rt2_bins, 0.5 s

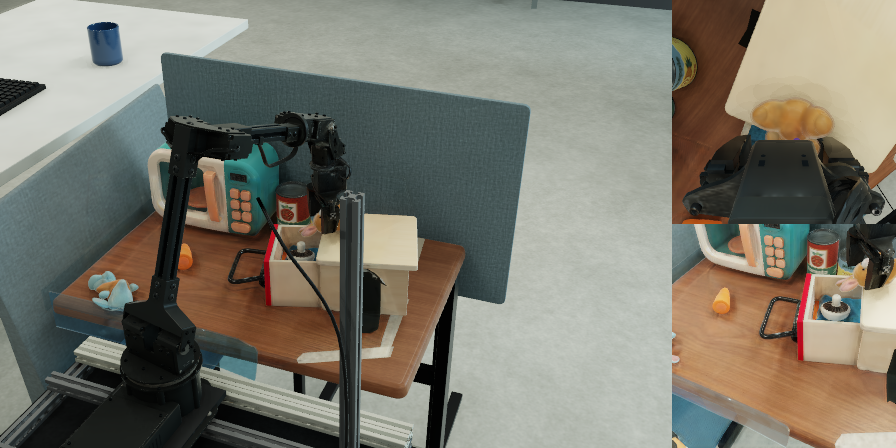R 370 -64 123, 0 0 -100, -75 -67 0, 56. Camera -632 -507 763, 79 33 -51, 39 -92 0

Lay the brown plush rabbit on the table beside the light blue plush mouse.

0 128 128 128 128 128 127 19
